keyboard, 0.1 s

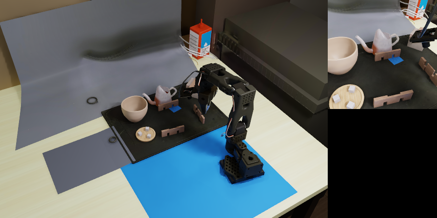R 131 694 792, 1 100 1, -44 1 -90, 15. Camera 758, 0 66 75, 100 0 0

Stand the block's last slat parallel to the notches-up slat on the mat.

> a1 q8 x1
